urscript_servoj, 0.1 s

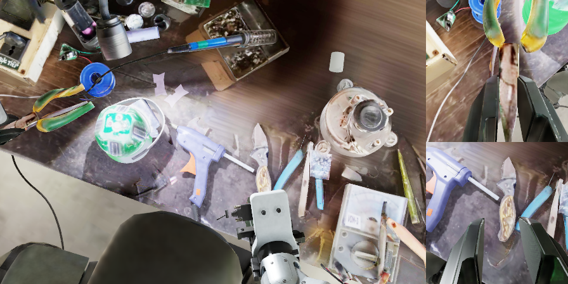R joints -26 -54 60 -43 63 27 -47, 188 -56 81, 61 36 -70, 50 -86 -1, 29. L joints 31 58 35 3 -25 8 -65, 148 331 98, 49 -42 -77, -64 -77 2, 14. Camera 111 -7 1017, 14 6 -99, 39 -92 0
servoj([-0.4485, -0.9435, 1.0492, -0.7437, 1.1043, 0.4658, -0.8144]) # right
rq_move(166) # right
servoj([0.5444, 1.0069, 0.6086, 0.0452, -0.4395, 0.1405, -1.1400]) # left
rq_move(211) # left

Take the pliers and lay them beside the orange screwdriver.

servoj([-0.4295, -0.9057, 1.0550, -0.7116, 1.0914, 0.4472, -0.8566]) # right
rq_move(168) # right
servoj([0.5341, 0.9675, 0.5681, 0.0755, -0.4025, 0.1102, -1.0979]) # left
rq_move(255) # left
